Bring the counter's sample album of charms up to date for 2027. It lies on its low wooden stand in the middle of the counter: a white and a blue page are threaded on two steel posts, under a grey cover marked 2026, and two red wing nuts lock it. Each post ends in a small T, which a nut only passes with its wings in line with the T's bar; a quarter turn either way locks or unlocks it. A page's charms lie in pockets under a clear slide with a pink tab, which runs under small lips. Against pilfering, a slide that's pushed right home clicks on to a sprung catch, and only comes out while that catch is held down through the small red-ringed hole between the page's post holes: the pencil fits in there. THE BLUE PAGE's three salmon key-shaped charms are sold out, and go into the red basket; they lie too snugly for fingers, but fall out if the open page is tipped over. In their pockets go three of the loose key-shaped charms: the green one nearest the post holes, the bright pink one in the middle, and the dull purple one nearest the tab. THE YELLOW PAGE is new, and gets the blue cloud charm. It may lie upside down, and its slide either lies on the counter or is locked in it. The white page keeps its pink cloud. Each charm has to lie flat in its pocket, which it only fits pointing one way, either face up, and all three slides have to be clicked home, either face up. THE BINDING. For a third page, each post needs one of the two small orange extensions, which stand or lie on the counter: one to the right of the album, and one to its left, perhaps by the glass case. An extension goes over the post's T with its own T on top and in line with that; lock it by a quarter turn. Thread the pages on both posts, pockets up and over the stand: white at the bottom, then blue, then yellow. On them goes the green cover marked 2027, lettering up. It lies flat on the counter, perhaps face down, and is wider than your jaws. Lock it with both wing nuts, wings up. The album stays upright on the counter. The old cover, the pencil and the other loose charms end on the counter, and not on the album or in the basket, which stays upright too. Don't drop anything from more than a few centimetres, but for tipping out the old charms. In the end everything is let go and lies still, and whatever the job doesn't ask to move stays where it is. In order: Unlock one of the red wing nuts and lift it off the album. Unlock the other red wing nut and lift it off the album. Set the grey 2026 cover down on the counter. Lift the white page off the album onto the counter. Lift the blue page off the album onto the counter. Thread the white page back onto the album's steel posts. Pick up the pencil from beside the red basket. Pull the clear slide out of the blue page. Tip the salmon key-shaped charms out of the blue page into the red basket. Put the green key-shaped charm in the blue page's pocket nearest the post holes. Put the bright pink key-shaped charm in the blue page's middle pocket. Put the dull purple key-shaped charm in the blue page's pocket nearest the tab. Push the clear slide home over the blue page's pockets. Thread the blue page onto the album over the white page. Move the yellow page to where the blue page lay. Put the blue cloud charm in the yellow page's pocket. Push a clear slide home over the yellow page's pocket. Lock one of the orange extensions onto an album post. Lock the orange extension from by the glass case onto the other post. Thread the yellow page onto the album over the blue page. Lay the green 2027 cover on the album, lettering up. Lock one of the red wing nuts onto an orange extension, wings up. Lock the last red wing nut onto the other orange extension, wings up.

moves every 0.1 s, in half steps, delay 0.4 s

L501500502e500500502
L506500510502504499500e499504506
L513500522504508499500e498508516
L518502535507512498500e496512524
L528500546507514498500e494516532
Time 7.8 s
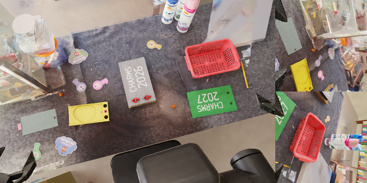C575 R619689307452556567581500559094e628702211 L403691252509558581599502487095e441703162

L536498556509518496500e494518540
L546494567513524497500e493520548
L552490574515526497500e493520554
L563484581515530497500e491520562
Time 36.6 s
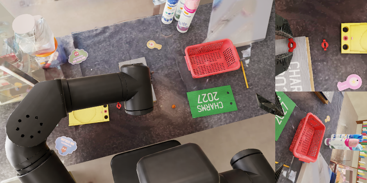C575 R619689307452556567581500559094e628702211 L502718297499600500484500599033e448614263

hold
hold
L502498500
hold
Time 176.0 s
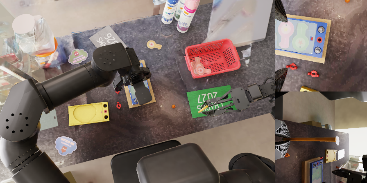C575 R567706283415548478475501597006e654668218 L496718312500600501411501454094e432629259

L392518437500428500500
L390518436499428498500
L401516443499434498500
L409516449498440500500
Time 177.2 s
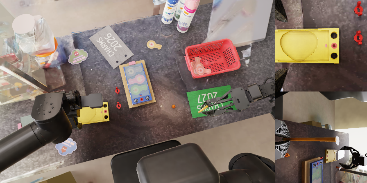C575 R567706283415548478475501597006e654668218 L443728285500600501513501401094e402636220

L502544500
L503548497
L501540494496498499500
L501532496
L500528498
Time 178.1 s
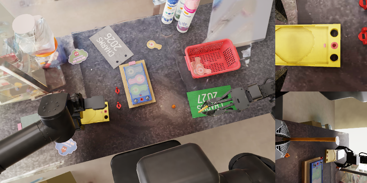C575 R567706283415548478475501597006e654668218 L443738284500600500514500401094e402640223

L500500500500500500476
L500500500500500500476
L500500500500500500479
L500500500500500500483
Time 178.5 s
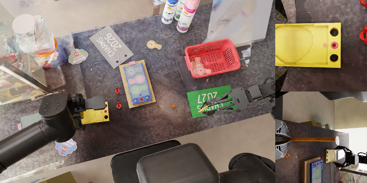C575 R567706283415548478475501597006e654668218 L444739284500600500514500401094e403640224

L500500500500500500483
L500500500500500500483
hold
hold
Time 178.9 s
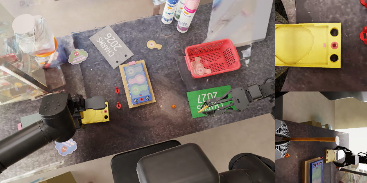C575 R567706283415548478475501597006e654668218 L444739284500600500514500401088e403640223

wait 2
L500474500
L500448500
L514418501
L527402498
L559406496504500501490
L580418491504498501490
L607444485504498501490
L622468480
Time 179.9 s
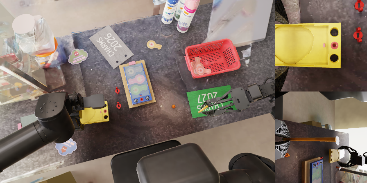C575 R567706283415548478475501597006e654668218 L445728283501600498515498401088e403636223

L634486473500500498490
L636494475501498496490
L644494475502490499490e621406595
L669494467502490500490e649378590
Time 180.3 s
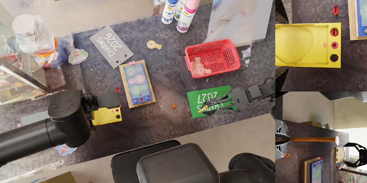C575 R567706283415548478475501597006e654668218 L462714279499600499519499402088e409631233

L675512464503488503490e666382586
L666532468505484505490e673406577
L615558483504484507490e638458560
L555572495502492507490e582510543
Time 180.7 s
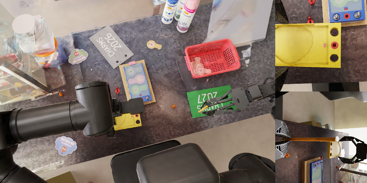C575 R567706283415548478475501597006e654668218 L482715274502600498518498402088e422627250

L520570495
L508568492
L501552496
L501536496
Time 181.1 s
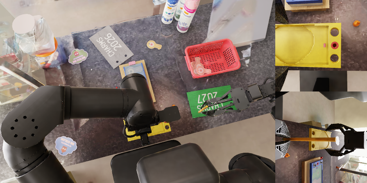C575 R567706283415548478475501597006e654668218 L509723269501600500525500403088e447616263

L502526500
L500524500e494540509
L500514500e492532506
L505506497
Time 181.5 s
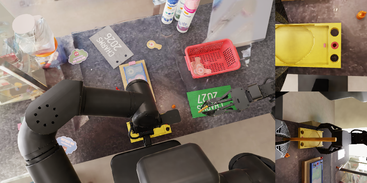C575 R567706283415548478475501597006e654668218 L511735268501600500525500403088e451623267

L503500503
L501498502
hold
hold
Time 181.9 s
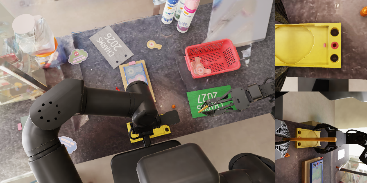C575 R567706283415548478475501597006e654668218 L511739268500600499525499403088e450628269

hold
hold
L501500502500500500514
L501500502500500500507
L502500500502500500506
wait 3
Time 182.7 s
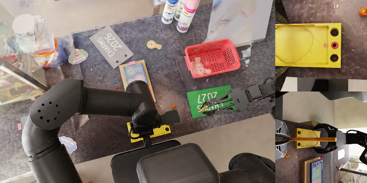C575 R567706283415548478475501597006e654668218 L511738268500600500526499403089e450628269

hold
hold
hold
hold
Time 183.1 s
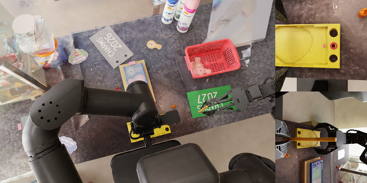C575 R567706283415548478475501597006e654668218 L511738268500600500525500403094e450627268

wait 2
L498474500
L498448501
L476440506493506496496
L453444505487510495500
L419452505480512491500
L393458499475518486500
L379468491475516486500e368502398
L362472483475522486500e375464371
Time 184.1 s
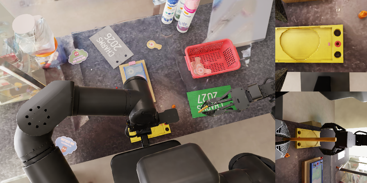C575 R567706283415548478475501597006e654668218 L507729268501600496522495403093e445624265

L333474476480526489500e374460342
L313478463483530492500e377480320
L311488446495530497500e388508300
L325498439504528499500e407542290
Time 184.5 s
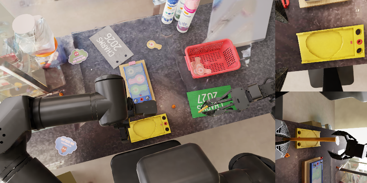C575 R567706283415548478475501597006e654668218 L491723268508598481511480403091e425629253

L353508436516524500500e433594276
L376516441525520500500
L406524448527516500500
L416534457529514501500e569684317
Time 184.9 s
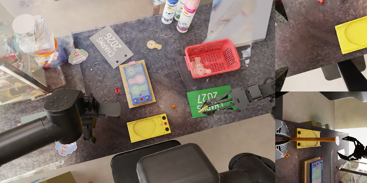C575 R567706283415548478475501597006e654668218 L459720264507597475491476403091e406629223

L441532465520508501500
L451524472512500503500
L477514486
L489506495e501486488
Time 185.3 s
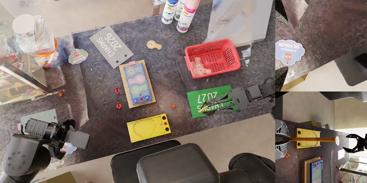C575 R567706283415548478475501597006e654668218 L434724254501600492474492404091e402658181

L494500501e492480498
L495500497
hold
hold
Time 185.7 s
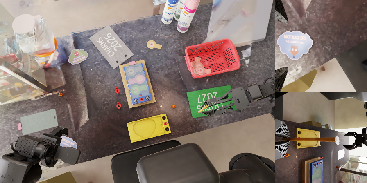C575 R567706283415548478475501597006e654668218 L427728250501600500471500404091e411670165

hold
L498524500
L498548500
L499550496e491476504
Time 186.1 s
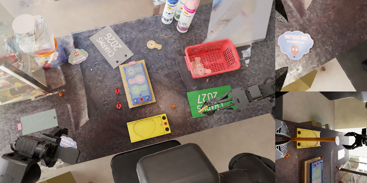C575 R567706283415548478475501597006e654668218 L426728249500600500471500404091e410668165

L499542496e488472507
L498530493
L498524493
L499514496
L499506498
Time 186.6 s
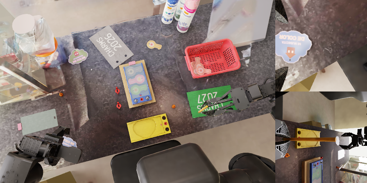C575 R567706283415548478475501597006e654668218 L426735250501600501471501404091e409666165

hold
hold
hold
hold
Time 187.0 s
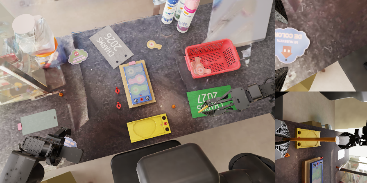C575 R567706283415548478475501597006e654668218 L426739250500600500471500404091e409664166

hold
L498500500500498502481
L498500500500498502481
L502500499500502500484
L502500499500502500493
L501502496498500500495
L501502496498500500495
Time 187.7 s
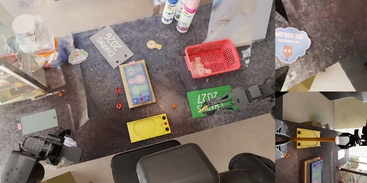C575 R567706283415548478475501597006e654668218 L426739250500600500473500404084e408664166

L501502496498500500495
L501502496500500500505
hold
L501502496
L501502496
L501502496
L501502496
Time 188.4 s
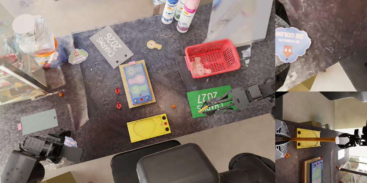C575 R567706283415548478475501597006e654668218 L426739250499600501472500404077e408664166

L501502496
L503502497
L503502497
L501502496
L501502496
L503502497
L503502497
L503478497
L503456497
L521448513495496497500
L542452523491492494500e463458559
L572456532483490492500e447426607
L596460538478486489500
L607466542480484491500
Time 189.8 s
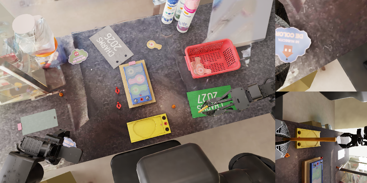C575 R567706283415548478475501597006e654668218 L427734249500600498473498404077e408662168

L606472540481484493500
L608478537486484497500
L610484537490482498500
L617490528497482497500
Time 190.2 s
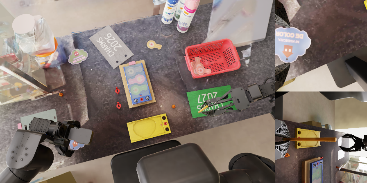C575 R567706283415548478475501597006e654668218 L444726256511598486485487402077e400648191

L621494529505482497500
L624496522509484498500
L625500518513482499500
L627506512518482500500
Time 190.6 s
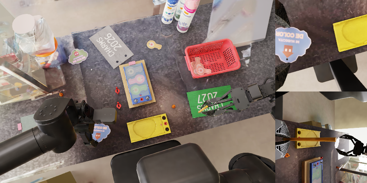C575 R567706283415548478475501597006e654668218 L468722263518596479499478402077e404630223

L627510510521484499500
L612518506520486501500e581488575
L594526504518486500500e576486562
L546532499510492502500
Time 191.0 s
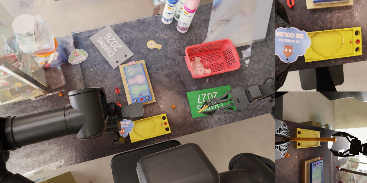C575 R567706283415548478475501597006e654668218 L492722267521597489514486402077e416630245

L513530497
L505518497
L502506499
hold
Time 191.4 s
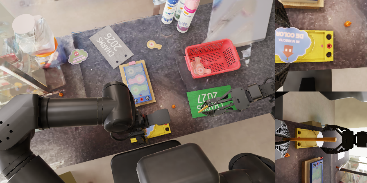C575 R567706283415548478475501597006e654668218 L512726269521598505524500403077e430630258

hold
L502514499500498498500
L500530498499498496500
L498530491
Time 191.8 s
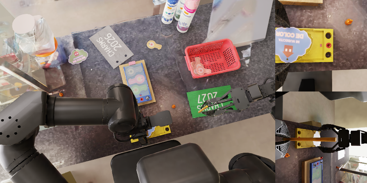C575 R567706283415548478475501597006e654668218 L513729269520598506525500403077e432631260

L500522490
L501510494
L501504496
hold
hold
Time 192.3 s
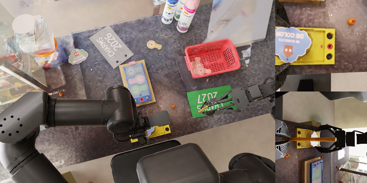C575 R567706283415548478475501597006e654668218 L513734269522597506526500403077e431634260

L502500499500500500514
L500500498500500500513
L500500498500500500510
L500500498500500500505
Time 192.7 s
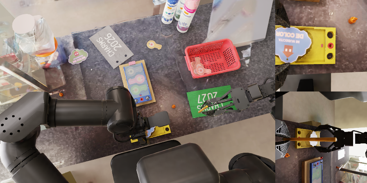C575 R567706283415548478475501597006e654668218 L513735269522597505526500403077e431635260

hold
hold
hold
hold
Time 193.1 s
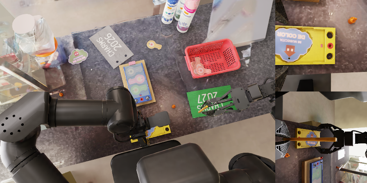C575 R567706283415548478475501597006e654668218 L513735269522597506526500403089e431635260

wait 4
L498476500
L498452501
L475450508502500499460
L453460509503500497460
L416470506503498497460
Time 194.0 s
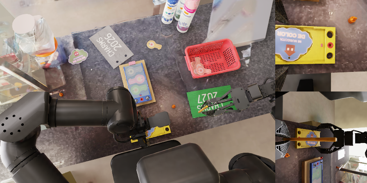C575 R567706283415548478475501597006e654668218 L513734268522597505526499403090e430635260

L391474507503498495474
L378480503503498495490
L374486500503498495500e411522349
L373492498501498494500e429526337
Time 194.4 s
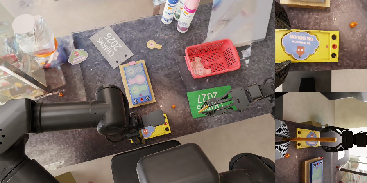C575 R567706283415548478475501597006e654668218 L506726268523597505526499403062e423631252

L373496496501496494500
L373500496501496494500
L374502494499496494500
L371502496499496494500
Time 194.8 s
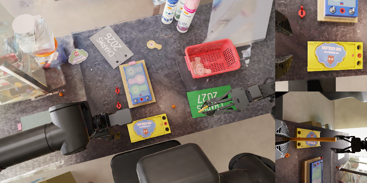C575 R567706283415548478475501597006e654668218 L480723270527596507525500403045e404636225

L369502499499494494500
L368504501499494494500
L366504502501494496500
L364504502501494496500
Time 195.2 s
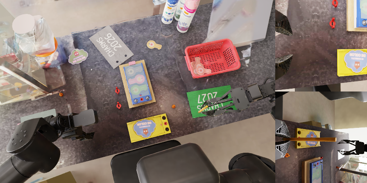C575 R567706283415548478475501597006e654668218 L454722269530595508524501403045e399645194

L364504502501496494500
L362504501501496496500
L362504500501494496500
L366506500501496496500
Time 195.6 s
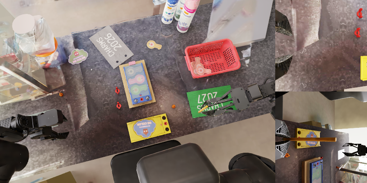C575 R567706283415548478475501597006e654668218 L428722270534594509525500403045e401651180

L364510500499496496500
L377514499499496496500
L388518495
L419516493
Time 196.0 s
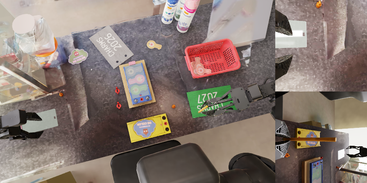C575 R567706283415548478475501597006e654668218 L402722270538592511525501403045e400650182

L444512493496496499500
L472508495
L485508492
L497502495
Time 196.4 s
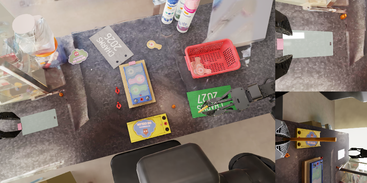C575 R567706283415548478475501597006e654668218 L379724271541591512526501403045e398647194

hold
hold
hold
hold
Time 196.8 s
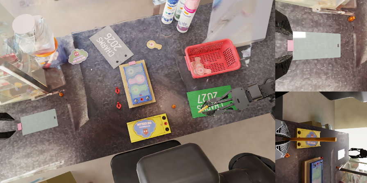C575 R567706283415548478475501597006e654668218 L374725271541590512527500404045e398647200

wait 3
L498516500
L498532500
L499538498
L500532498
L500526498
L500524498
L498514500
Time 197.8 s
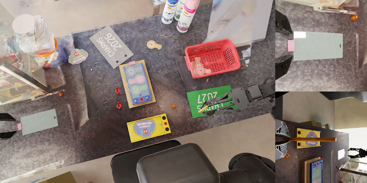C575 R567706283415548478475501597006e654668218 L374729270541590512527500404045e398647202

L500506500
hold
hold
L500500500500500500470
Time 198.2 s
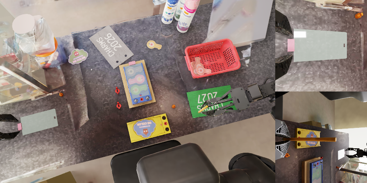C575 R567706283415548478475501597006e654668218 L374734270541591512527500404045e398649204

L500500500500500500470
L500502500500500500477
L500502500500500500486
L500500500500500500486
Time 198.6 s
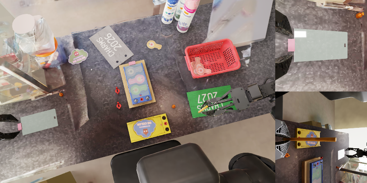C575 R567706283415548478475501597006e654668218 L374734270541591511527500404042e399649204

L500500500500500500486
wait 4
L500474500
L502448500
L522436503
L541440502
L575456496
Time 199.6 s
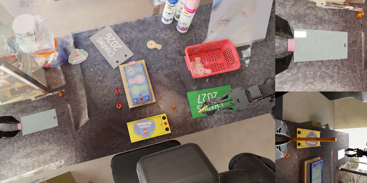C575 R567706283415548478475501597006e654668218 L374734270541591511527499404030e398649203

L601468492
L615478485504504499490
L615484485504506499490
L615490483
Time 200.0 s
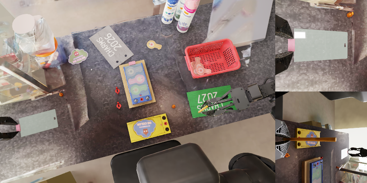C575 R567706283415548478475501597006e654668218 L379724268540591510528498404030e399648192

L613492482
L612496478
L612498478
L612498478502504500490
